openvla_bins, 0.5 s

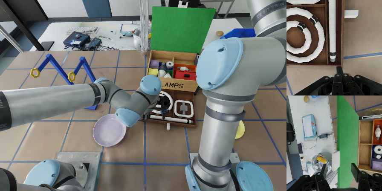R 219 -517 669, 8 15 98, -13 98 -14, 60. L 17 101 713, -4 46 89, -15 87 -46, 0. Camera 750, -2 -55 -83

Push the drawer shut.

128 128 128 128 128 128 173 124 151 127 134 137 122 0
